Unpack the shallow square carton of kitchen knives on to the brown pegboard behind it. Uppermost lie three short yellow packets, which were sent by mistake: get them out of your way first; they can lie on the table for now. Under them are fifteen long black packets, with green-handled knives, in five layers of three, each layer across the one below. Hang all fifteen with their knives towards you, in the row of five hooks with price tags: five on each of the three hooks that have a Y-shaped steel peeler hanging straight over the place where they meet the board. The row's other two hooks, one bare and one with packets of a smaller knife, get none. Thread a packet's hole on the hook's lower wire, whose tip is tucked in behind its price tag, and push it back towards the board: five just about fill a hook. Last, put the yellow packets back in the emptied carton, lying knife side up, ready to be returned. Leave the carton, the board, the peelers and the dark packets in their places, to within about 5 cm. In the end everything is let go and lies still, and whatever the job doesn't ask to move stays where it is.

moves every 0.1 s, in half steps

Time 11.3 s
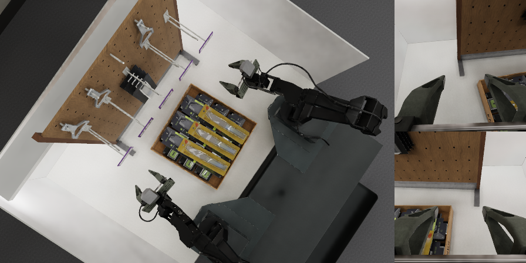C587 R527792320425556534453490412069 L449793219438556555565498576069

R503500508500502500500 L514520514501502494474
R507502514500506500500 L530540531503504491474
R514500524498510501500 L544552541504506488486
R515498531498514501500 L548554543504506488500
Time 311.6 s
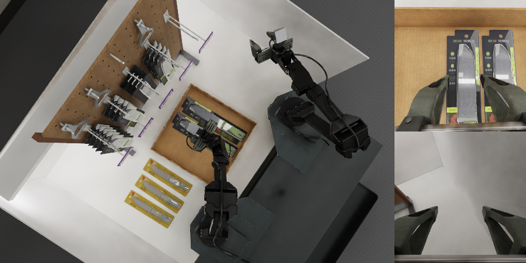C587 R561792356458556572411491456069 L498847267457586526550499586054

L513516501
L511508502
L508504502
L507504500
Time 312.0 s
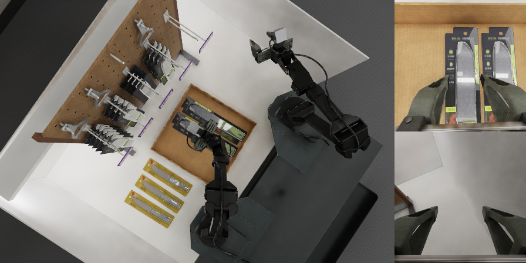C587 R561792356458556572411491456069 L499848267458587526551499586054

L507504500
L507502500
L504502499
hold
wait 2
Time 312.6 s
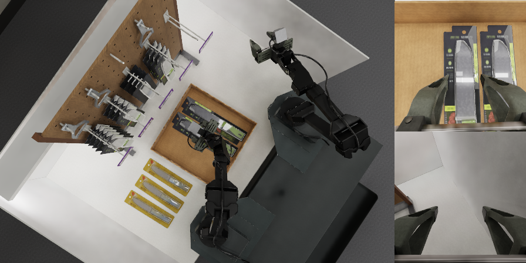C587 R561792356458556572411491456069 L500848267458587527552499586054

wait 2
L501516502
L503534501
L505540504
L505538504
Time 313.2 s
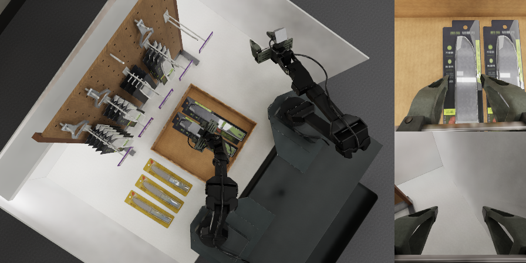C587 R561792356458556572411491456069 L500854267458587526551499586054

L503530505
L503526505
L502514503
L502508499
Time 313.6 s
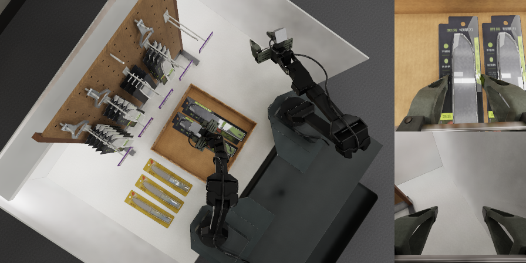C587 R561792356458556572411491456069 L501856268457586527552499585054

L502510496
L501508497
L503508498
L502510496
L502510496
L502510496
L502510496497498499460
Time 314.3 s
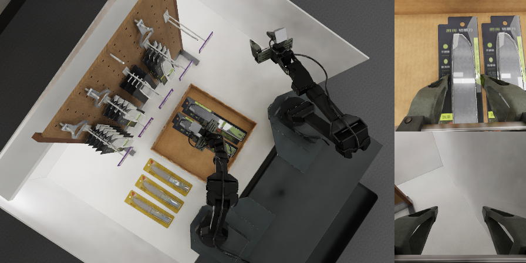C587 R561792356458556572411491456069 L500856268457586527553499585047

L502508496499498498460
L504508495499498498460
L502510496499500498462
L504510495499498498462
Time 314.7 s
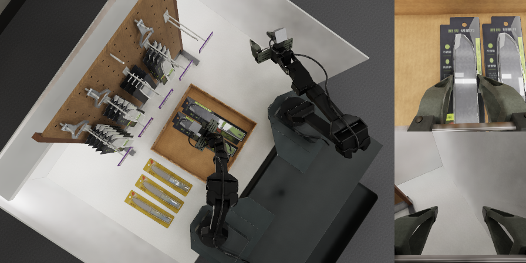C587 R561792356458556572411491456069 L500856268457586527552500585038

L503510493499498498462
L503488498
L501468494
L502438496
L502410499
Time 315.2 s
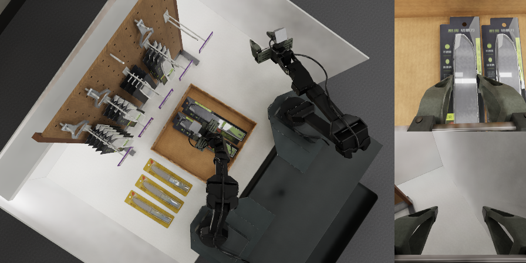C587 R561792356458556572411491456069 L501852268457587525553501585038

L500388500
L501380497
L502416499
L502454503
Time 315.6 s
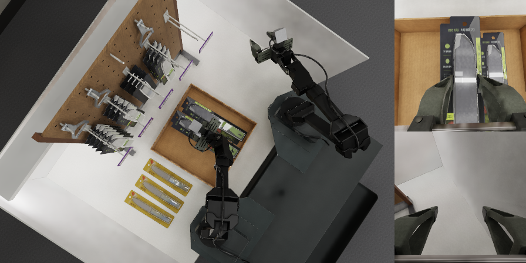C587 R561792356458556572411491456069 L501837267457587525552502585038

L501478504
L500482507
L500482507
L500484507
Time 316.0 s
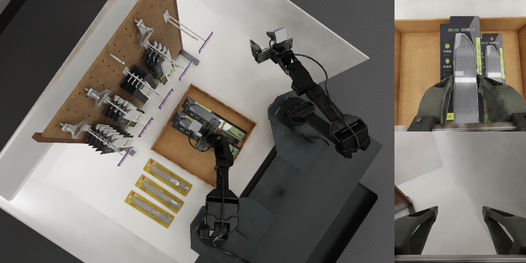C587 R561792356458556572411491456069 L501835267457587526552500586038

L501492504
L499496503
hold
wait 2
L489476498503500508490
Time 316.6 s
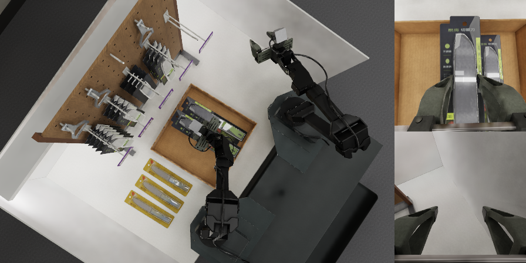C587 R561792356458556572411491456069 L501834268457586526552500585038

L477452494504500517490
L464430493509498528490
L458426487513498534490
L457426485516500539490
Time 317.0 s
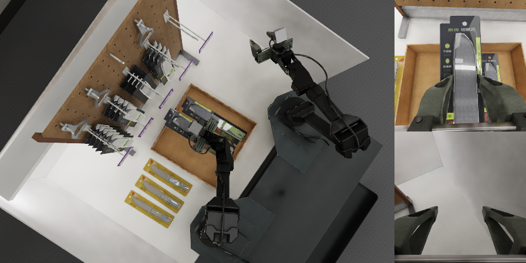C587 R561792356458556572411491456069 L494821268443576532550502586038

L458428487519502543490
L462434487520504542490
L466436489522506541490
L465440487522506541490
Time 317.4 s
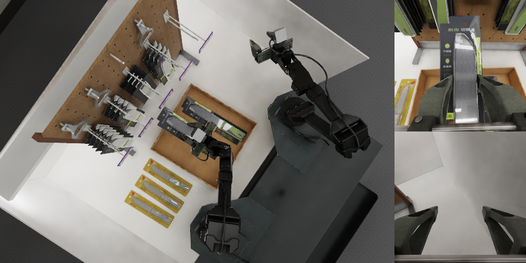C587 R561792356458556572411491456069 L487808267428554543552501586038

L466444484522506541490
L463450481520504542490
L462454479521504543490
L458458477520502544490
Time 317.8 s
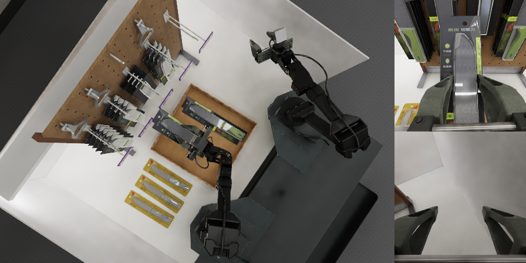C587 R561792356458556572411491456069 L481798265419528552554500584038

L453460476519500543490
L449464474519500543490
L452470474519500543490
L456472477518502541490
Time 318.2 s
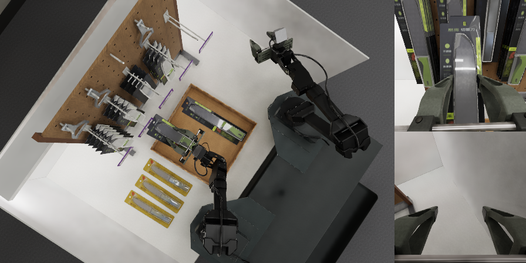C587 R561792356458556572411491456069 L474788262416499554554499584038

L458472477518502541490
L463468484517504537490
L467466486515506533490
L467466498512504526490
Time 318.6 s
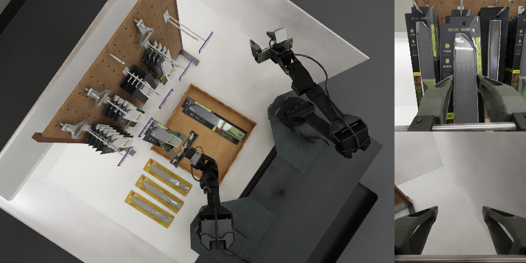C587 R561792356458556572411491456069 L467778260420474554557499582038

L467464508509502521490
L468462517508500519490
L467458519509500518490
L474464515504500514490
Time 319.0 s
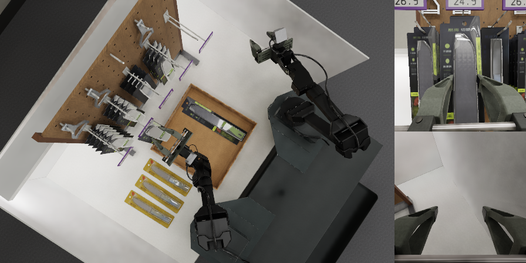C587 R561792356458556572411491456069 L462769262425461553558499582038

L479470512502498511490
L484484508
L487490506
L486498504
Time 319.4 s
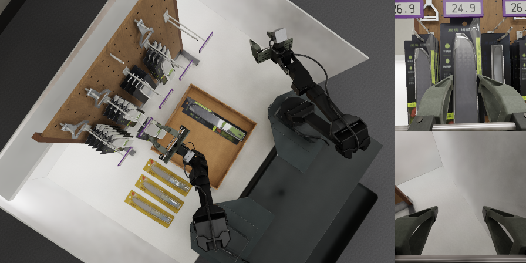C587 R561792356458556572411491456069 L461765264426458552558500582038

L483502504
L487502502
L489504502
L494508502
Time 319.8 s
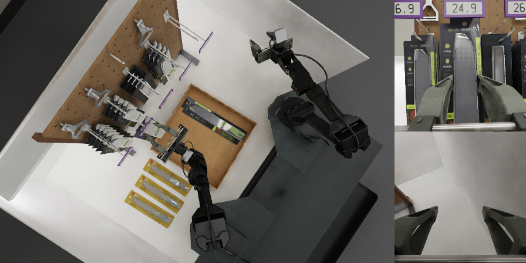C587 R561792356458556572411491456069 L460765265426458552558500582038

L494508499
L494508499
L494510499
L494508499
L496510501
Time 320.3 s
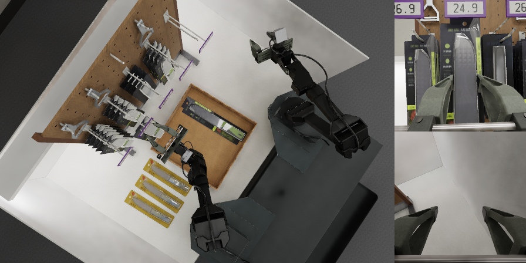C587 R561792356458556572411491456069 L459765264426458552557500582038

L498510501
L498506501
L501504502
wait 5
L498500501
L496502505499498498490
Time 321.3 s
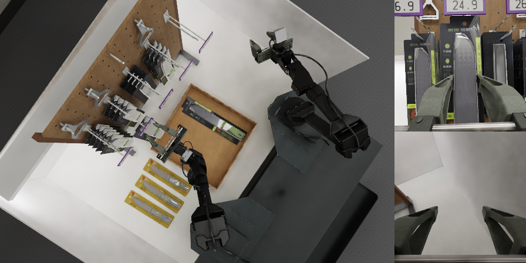C587 R561792356458556572411491456069 L459766265426458552557501582038

L492500506
L489500509
L487502509
L483504511
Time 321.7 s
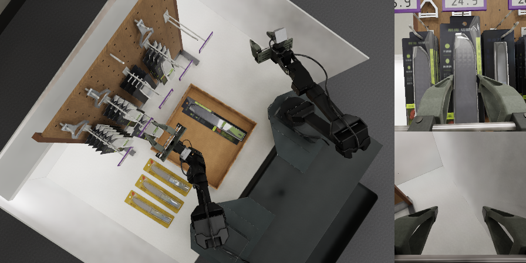C587 R561792356458556572411491456069 L457766266425459552556501583038

L481506510
L480506513
L473506518504502502490
L470506520505502504490
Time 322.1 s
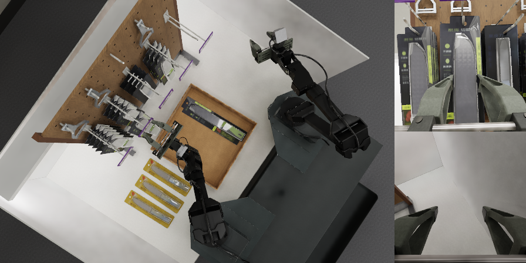C587 R561792356458556572411491456069 L454768269425458552556501583038

L477504513
L480500513504500502490
L483498514505500504490
L482498512505500504490
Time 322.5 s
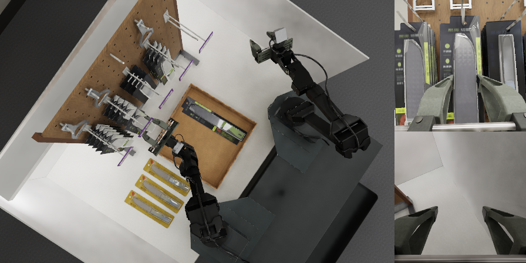C587 R561792356458556572411491456069 L450768271426455551556502583038

L484496508
L484498508
L484498508504502502490
L485496510
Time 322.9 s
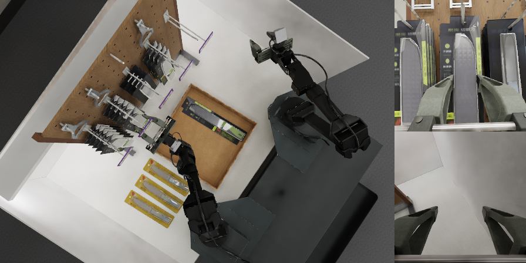C587 R561792356458556572411491456069 L448768273427453550556502583038

L486496507
L489498505
L492498503
L494498502
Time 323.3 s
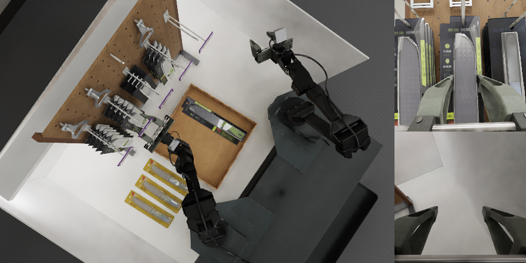C587 R561792356458556572411491456069 L447768273428453550556502583038

L496498501
L496496501
L496496501
L496496501
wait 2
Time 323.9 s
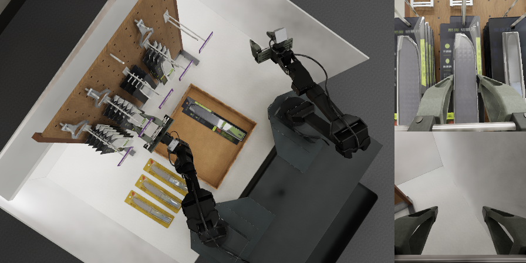C587 R561792356458556572411491456069 L446768273427453550557501582038

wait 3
L502498499503500501517
L500498500503500501517
L500498500501498502514
L500504500
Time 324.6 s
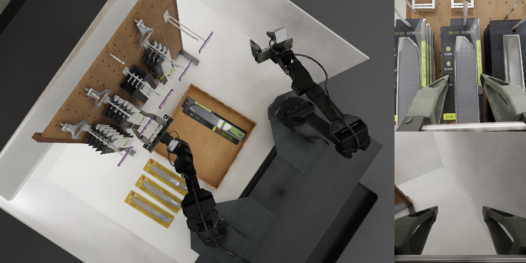C587 R561792356458556572411491456069 L446767273428452550557500582053

L500506500
L500504500
hold
L518506488
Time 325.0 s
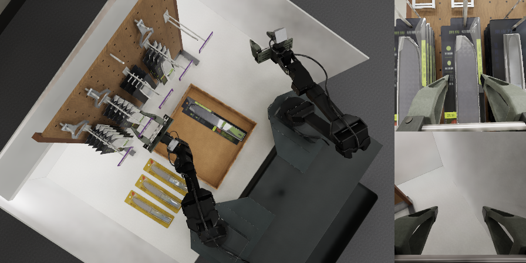C587 R561792356458556572411491456069 L446768273427452549556500583053

L535508477
L554528481494502492500
L564540489490502485500
L563550501485500477500
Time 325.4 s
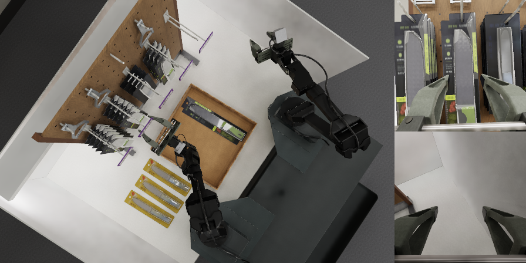C587 R561792356458556572411491456069 L453775271424459551555501583053

L555560511481500472500
L541546511485500477500
L539548515483498475500
L540556517481498472500
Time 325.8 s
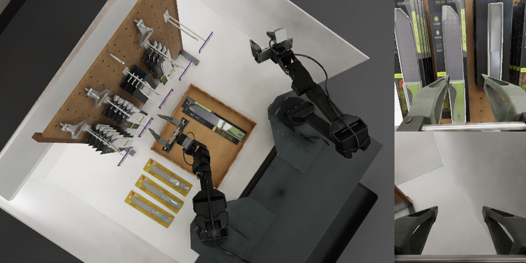C587 R561792356458556572411491456069 L460785273418477553554502584053

L537542516486500476500
L542544520486500476500
L543550522481498472500
L538538521486500478500
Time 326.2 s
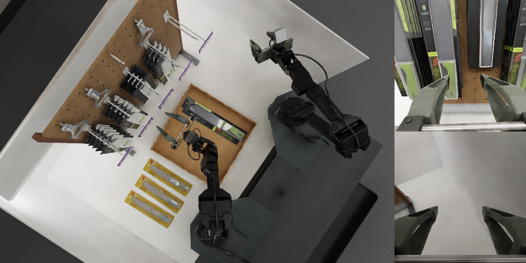C587 R561792356458556572411491456069 L467794276415496553553503585053

L546542522485502474500
L549552523482498469500
L541540518486500476500
L548542521486500476500
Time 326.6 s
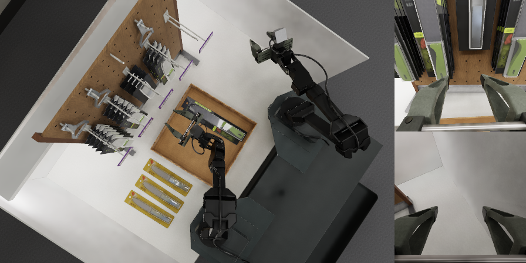C587 R561792356458556572411491456069 L474801279415514551552503585053

L552550523482498469500
L560558525478498464500
L565558526479500461500
L563558523479500461500
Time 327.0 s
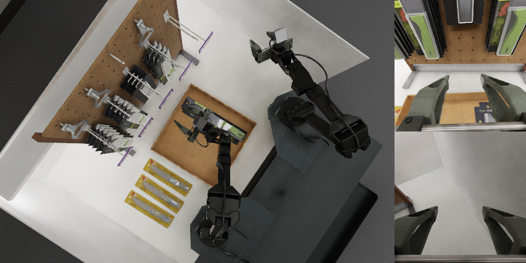C587 R561792356458556572411491456069 L483811282420538546551504586053

L565560522478500459500
L563562519481500460500
L564564517481500460500
L547542512490500473500
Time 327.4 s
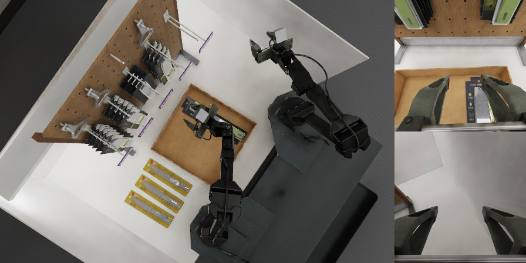C587 R561792356458556572411491456069 L492822284430561538551504586053

L545542511491500475500
L553550511488502472500
L550546510490502473500
L552546509492502474500
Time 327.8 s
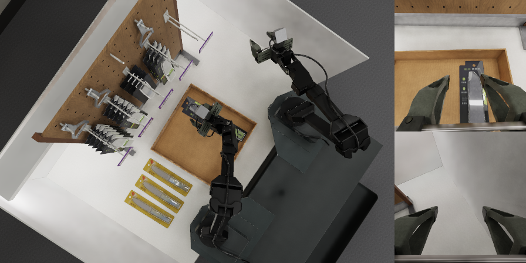C587 R561792356458556572411491456069 L499831285440574532550503586053

L553552508491504475500
L553552508491504475500
L542534508495502482500
L532528508498502487500
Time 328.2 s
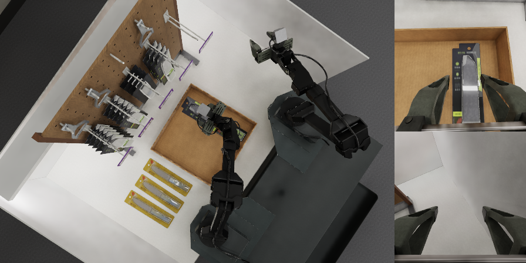C587 R561792356458556572411491456069 L506839285451582528551501586053

L526526507499502488500
L524526503499502491500
L522522505500502493500
L519516507499504496500
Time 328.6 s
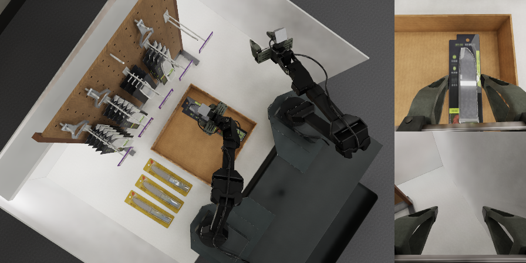C587 R561792356458556572411491456069 L508844285455585526551500586053

L519514507499504496500
L516510506501502494500
L518512505
L518510505499504496500
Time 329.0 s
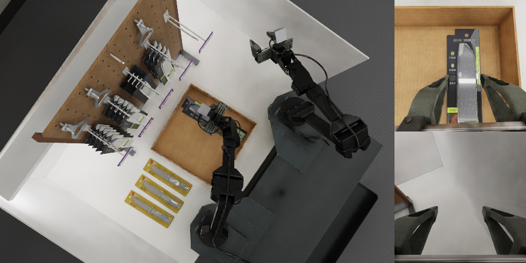C587 R561792356458556572411491456069 L510847285457586526551500586053

L516506506
L513500506
L511498505
L511496505
L511494505
L511494505
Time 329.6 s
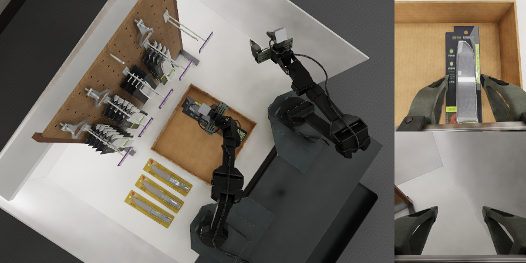C587 R561792356458556572411491456069 L511848285458587525551500586053

L508494504
L504496502
L501498502
L499496503
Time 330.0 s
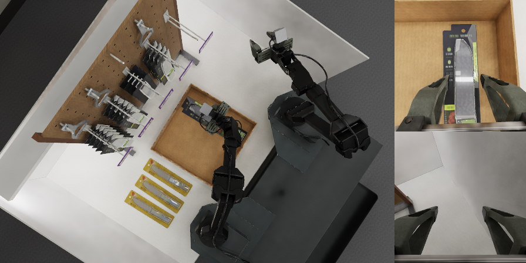C587 R561792356458556572411491456069 L512848286458587526552499585053

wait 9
L500514500
L500530500
L499542498
L498550497
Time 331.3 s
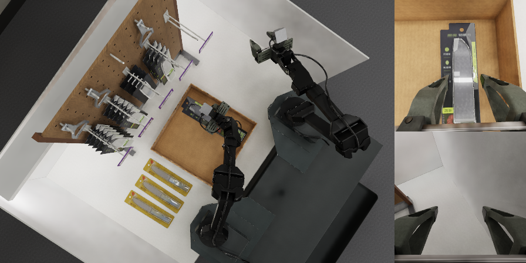C587 R561792356458556572411491456069 L512851287458587528553498585053

L498546497
L499540496
L498528494
L498520494
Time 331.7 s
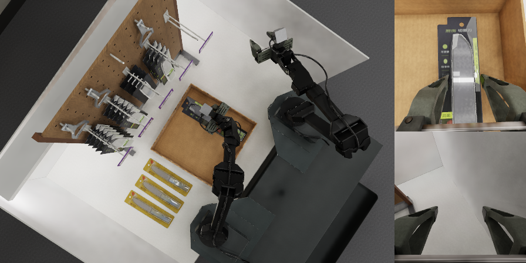C587 R561792356458556572411491456069 L512856287459587528553498585053

L498514494
L498514494
L498514494
L498512494
L498508497
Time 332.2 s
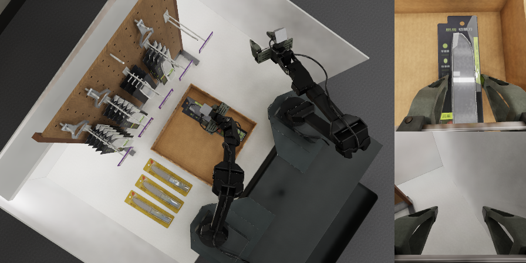C587 R561792356458556572411491456069 L512856286458587527553499585054

L498508497
L498506497500498500460
L499506496500498500460
L499506496499498498460
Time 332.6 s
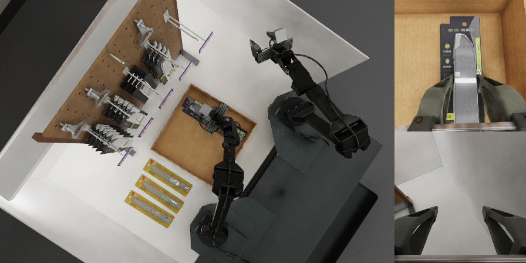C587 R561792356458556572411491456069 L512856287458586527552499585038

L502506496499498498462
L501506494499500498462
L501506494499500498462
L502484496
L501466497
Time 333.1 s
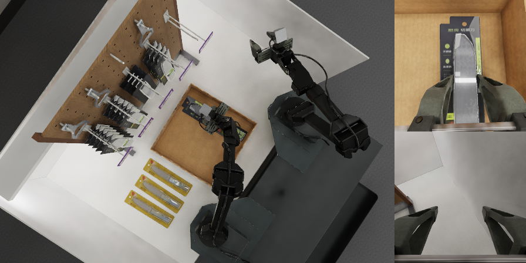C587 R561792356458556572411491456069 L512856286458587527552499585038

L501434497
L500404500
L499376506
L498366504
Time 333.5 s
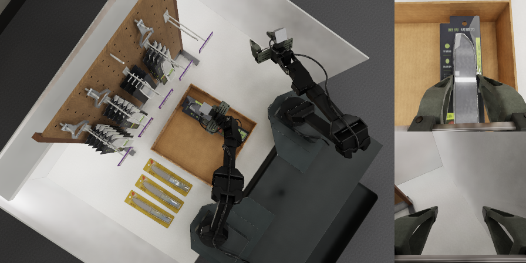C587 R561792356458556572411491456069 L512845285459588525552500586038

L501402504
L500440507
L501464509
L501466512506502501490
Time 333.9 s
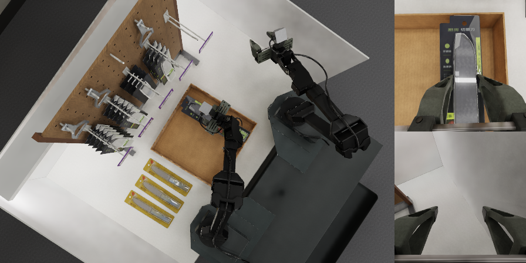C587 R561792356458556572411491456069 L512839285459588524551501586038

L501466512507502500490
L501466512507502500490
L501472512506502501490
L499486506
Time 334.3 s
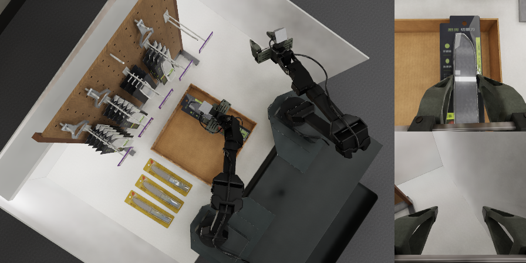C587 R561792356458556572411491456069 L512835286459587526552499586038

L502494503
L501496502
hold
hold
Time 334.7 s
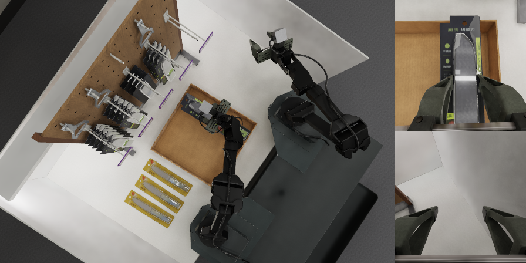C587 R561792356458556572411491456069 L511835286459587527552498586038

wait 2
L498476504503500508490
L492452510507502517490
L488432518513502527490
L487424523516502535490
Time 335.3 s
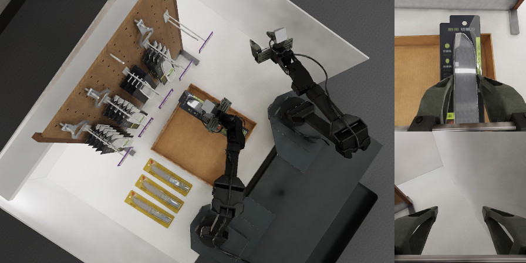C587 R561792356458556572411491456069 L509826288449580531553501585038

L485422524521502539490
L485424524524502539490
L486424526526502540490
L487428523525502538490
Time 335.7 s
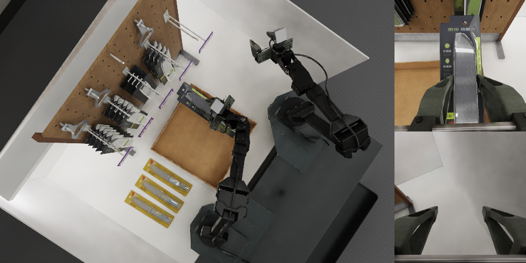C587 R561792356458556572411491456069 L507813293433561542554501584038

L486432519525502538490
L483436518526502540490
L481442515525502541490
L478452510523500542490
